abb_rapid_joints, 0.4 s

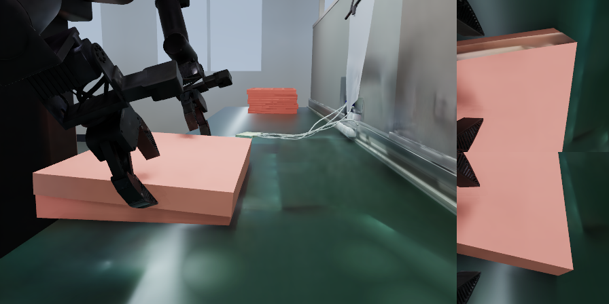R joints 9 -68 66 -99 -78 -6 7, 129 -222 61, 27 57 -78, 17 -82 -54, 103. L joints 19 69 -52 -99 74 -1 -10, 131 236 62, 26 -58 -77, -22 -81 54, 103. Camera 314 -853 239, -10 98 -18, 100 10 0
T_ROB_R: MoveAbsJ [8.7,-67.7,65.7,-98.7,-77.7,-6.3,7.0], vmax, fine, tool0;
T_ROB_R: g_MoveTo 103.0;
T_ROB_L: MoveAbsJ [18.7,68.6,-51.5,-99.0,73.7,-1.0,-9.9], vmax, fine, tool0;
T_ROB_L: g_MoveTo 102.9;

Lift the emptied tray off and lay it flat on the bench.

T_ROB_R: MoveAbsJ [15.3,-66.7,67.4,-99.9,-71.5,-18.6,-1.1], vmax, fine, tool0;
T_ROB_L: MoveAbsJ [26.0,67.9,-52.8,-100.8,67.9,-12.9,-2.3], vmax, fine, tool0;
T_ROB_L: g_MoveTo 102.7;
